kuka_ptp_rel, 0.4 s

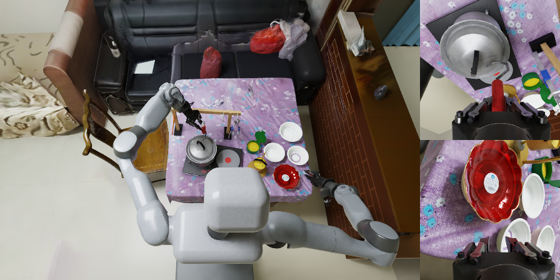R joints 8 -13 -86 87 -25 27 6, 373 -552 91, 63 26 -73, 66 32 68, 32. L joints -35 -63 73 -53 135 12 -86, 561 65 309, -26 -53 -81, 86 -51 6, 22. Camera -101 24 1463, 46 0 -89, 0 -100 0

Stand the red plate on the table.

R: PTP_REL {A1 -2.51, A2 -11.82, A3 -3.72, A4 14.64, A5 -4.39, A6 -6.62, A7 3.01}
L: GRIP(0.0)
